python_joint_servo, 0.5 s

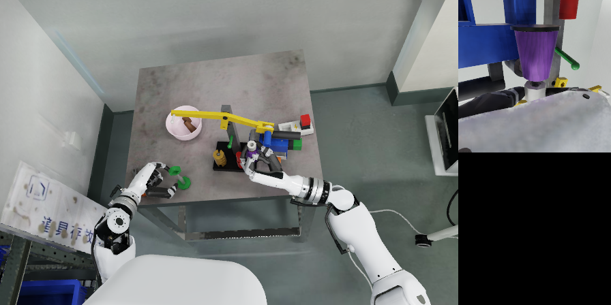R joints -46 -29 44 -73 141 35 -48, 525 -35 162, 88 47 6, -47 88 1, 21, tips -38 129 188, -45 169 207, -50 121 152, -70 125 143, -91 130 136. L joints -20 6 3 -122 -64 42 -68, 464 198 56, 36 -70 -61, 88 48 -2, 31, tips 21 95 202, 22 162 214, 33 118 159, 55 122 155, 77 127 151. Camera 123 -129 908, 44 18 -88, 9 -98 -15
right.servo_j([-0.802, -0.508, 0.768, -1.277, 2.462, 0.607, -0.841])
right.gripper.move(0.021)
right.move_thumb(-0.038, 0.129, 0.188)
right.move_index(-0.045, 0.169, 0.207)
right.move_middle(-0.050, 0.121, 0.152)
right.move_ring(-0.070, 0.125, 0.143)
right.move_little(-0.091, 0.130, 0.136)
left.servo_j([-0.350, 0.107, 0.054, -2.133, -1.114, 0.734, -1.183])
left.gripper.move(0.031)
left.move_thumb(0.021, 0.095, 0.202)
left.move_index(0.022, 0.162, 0.214)
left.move_middle(0.033, 0.118, 0.159)
left.move_ring(0.055, 0.122, 0.155)
left.move_little(0.077, 0.127, 0.151)

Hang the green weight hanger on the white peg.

right.servo_j([-0.797, -0.501, 0.772, -1.259, 2.465, 0.620, -0.847])
right.gripper.move(0.000)
right.move_thumb(-0.039, 0.128, 0.188)
left.gripper.move(0.030)
